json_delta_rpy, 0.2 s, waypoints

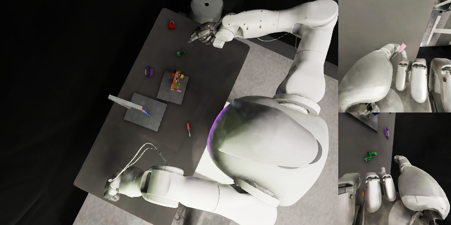R 451 -372 143, 50 69 -52, -4 62 79, 44, tips -57 -60 202, -53 -112 201, -29 -70 100, -9 -76 95, 8 -85 85. L 447 509 54, -37 33 -87, 63 78 3, 10, tips -41 87 190, -41 105 190, -23 78 97, -4 79 90, 17 85 83. Camera 347 107 1089, 4 -9 -100, -90 -44 0

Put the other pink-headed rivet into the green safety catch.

{"right": {"position": {"x": 2.8, "y": 15.3, "z": -4.1}, "rotation": {"roll": -4.0, "pitch": -1.2, "yaw": 6.6}, "grip": 0.49, "index": {"index_x": 0.1, "index_y": 0.1, "index_z": 0.0}}, "left": {"position": {"x": 0.0, "y": -0.1, "z": 0.0}, "grip": 0.00, "thumb": {"thumb_x": 0.0, "thumb_y": -0.1, "thumb_z": 0.0}, "index": {"index_x": 0.0, "index_y": 0.1, "index_z": 0.0}, "middle": {"middle_x": 0.0, "middle_y": 0.1, "middle_z": -0.1}}}
